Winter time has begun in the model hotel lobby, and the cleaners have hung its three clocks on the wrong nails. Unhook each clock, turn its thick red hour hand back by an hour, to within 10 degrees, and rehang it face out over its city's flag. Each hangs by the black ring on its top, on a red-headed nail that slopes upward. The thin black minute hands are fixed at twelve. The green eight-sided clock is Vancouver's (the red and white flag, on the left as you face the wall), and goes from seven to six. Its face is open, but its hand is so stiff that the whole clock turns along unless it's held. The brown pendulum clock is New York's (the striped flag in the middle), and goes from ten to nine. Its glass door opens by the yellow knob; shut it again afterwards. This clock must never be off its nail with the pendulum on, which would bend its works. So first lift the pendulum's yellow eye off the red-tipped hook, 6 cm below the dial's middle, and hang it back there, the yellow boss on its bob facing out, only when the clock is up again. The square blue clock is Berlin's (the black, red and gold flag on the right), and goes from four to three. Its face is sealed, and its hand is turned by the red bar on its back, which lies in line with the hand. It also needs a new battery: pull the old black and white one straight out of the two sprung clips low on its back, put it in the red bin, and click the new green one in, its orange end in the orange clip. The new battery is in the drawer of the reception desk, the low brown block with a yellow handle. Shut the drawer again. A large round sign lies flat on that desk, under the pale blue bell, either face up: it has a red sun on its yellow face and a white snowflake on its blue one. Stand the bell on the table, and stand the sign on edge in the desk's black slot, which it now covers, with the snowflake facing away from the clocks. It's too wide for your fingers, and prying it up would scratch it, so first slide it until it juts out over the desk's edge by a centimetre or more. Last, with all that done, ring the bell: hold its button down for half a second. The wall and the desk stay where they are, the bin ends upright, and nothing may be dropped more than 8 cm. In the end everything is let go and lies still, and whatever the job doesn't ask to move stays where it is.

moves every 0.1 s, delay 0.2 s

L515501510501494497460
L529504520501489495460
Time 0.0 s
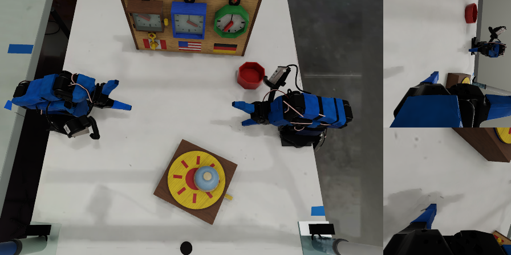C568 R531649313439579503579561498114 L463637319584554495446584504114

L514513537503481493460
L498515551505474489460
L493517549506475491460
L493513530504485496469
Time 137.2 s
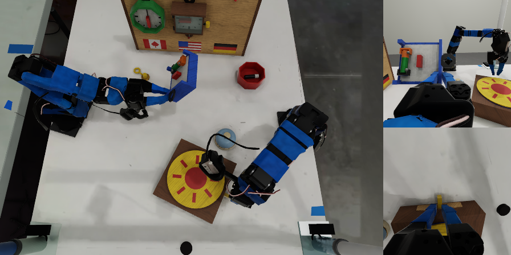C568 R524643262486598484541520589007 L488622315600504494506501600006

R492481544498491530509 L500493501500500496496
R491481543503494531506 L501495501
R490481542507497532500 L501497500
R489481539512500531500 L500498500
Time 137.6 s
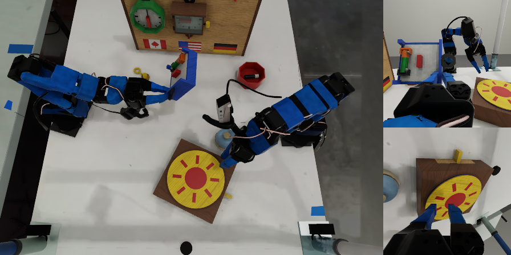C568 R517633283448581473517541589017 L488621316600501495505501600006

R489482536516502529500
R489482535519503526500
R489483534522505524500
R485484527520504520500
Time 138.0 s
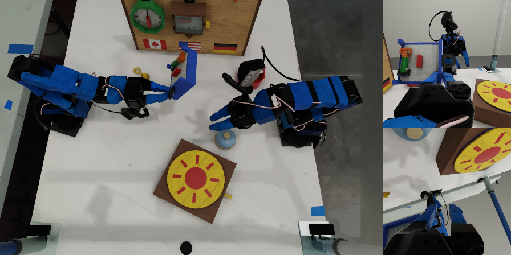C568 R511625303415551490505527596018 L488620316600500495505501600006

R481487521518503514500
R477492508510500506500
R475493496502497502500
R485495491500496501500
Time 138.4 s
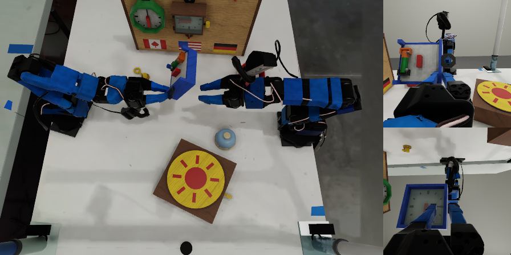C568 R504619317404527511512501599018 L488620316600500495505501600006

R495497490500496500500
R499499490500496500500
R499500490500496500500
R499501489500496499500
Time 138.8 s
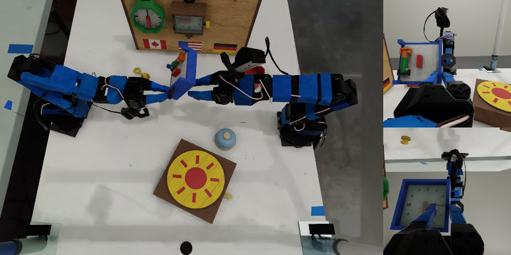C568 R499618318404525512512500599018 L488620316600500495505501600006

R499500489500496499500
R500501492500497499500
R500501494
R500500496
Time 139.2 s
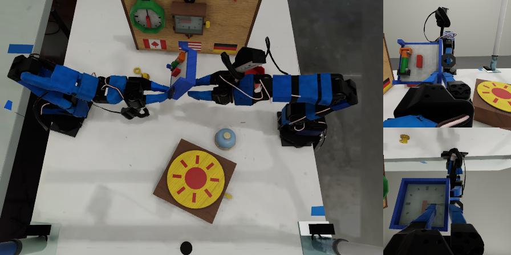C568 R499617317404525511511500599018 L488620316600500495505501600006

R500500497
hold
hold
hold
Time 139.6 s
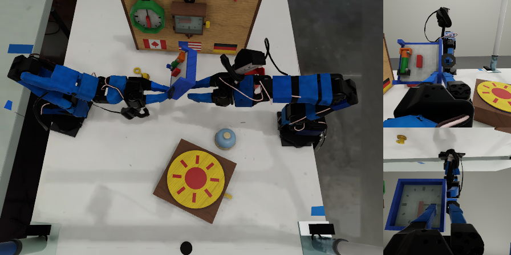C568 R499618316404525510510500600018 L488620316600500495505501600006

R493502501500500501500
R487504503501500503500
R489504498501499503495
R492502492500497503495
R495500494500498502484
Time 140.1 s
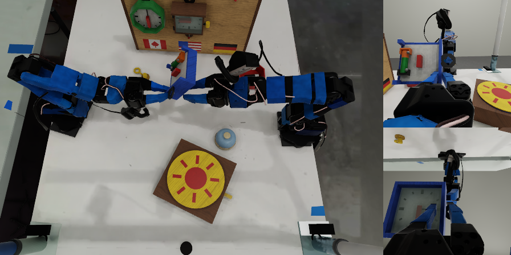C568 R496619316403524509509500600017 L488620316600500495505501600006

R498499499500500501486
R499499499500500500494
R499499499500500500495
R499499499500500501495
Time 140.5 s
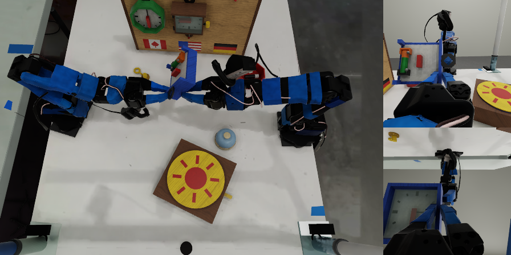C568 R494620315403523507507499600006 L488620316600500495505501600006

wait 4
L501500500500500500514
L500500500500500500514
L500500500500500501511
R501498503 L500503498
R501499503 L500502498
R501499502
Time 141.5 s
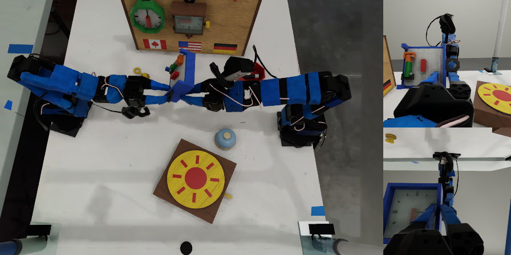C568 R494621314403524506506499600006 L488619316600498495505501600017

hold
R511493517485510504495 L493501503500499502500
R521486533471519509495 L485500506500498503500
R525487539467522510495 L476502505493498505500
R524489532468519511495 L471504505487498507500
R524489533468520513495 L478509506477497511507
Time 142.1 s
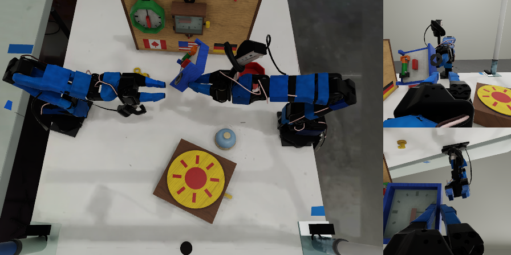C568 R499616322403518518522527594006 L484616317600497496504503600018

R523489533470520514495 L486514507470495513507
R523489532471519516495 L488515507468493513508
R524489532471520518495 L488515507468492512505
R524489532472519520495 L489515507469491512500
